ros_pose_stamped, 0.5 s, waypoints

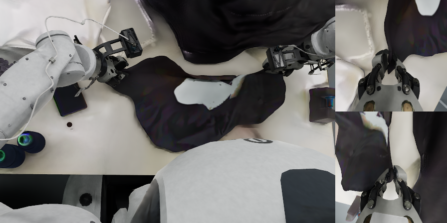R 402 -365 56, -12 38 -92, 99 14 -7, 10. L 367 113 55, 17 -62 -77, -92 -38 11, 10. Camera 110 203 858, 17 -26 -95, -3 -96 26
right_pose: {position: {x: 0.4022, y: -0.3653, z: 0.0560}, orientation: {x: -0.645, y: -0.736, z: -0.106, w: 0.176}}
right_gripper: {position: 0.0099}
left_pose: {position: {x: 0.3667, y: 0.1130, z: 0.0546}, orientation: {x: 0.790, y: -0.509, z: 0.253, w: 0.230}}
left_gripper: {position: 0.0095}

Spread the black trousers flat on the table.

right_pose: {position: {x: 0.4097, y: -0.3633, z: 0.0331}, orientation: {x: -0.631, y: -0.744, z: -0.107, w: 0.189}}
right_gripper: {position: 0.0000}
left_pose: {position: {x: 0.3670, y: 0.1112, z: 0.0314}, orientation: {x: 0.808, y: -0.502, z: 0.233, w: 0.205}}
left_gripper: {position: 0.0000}
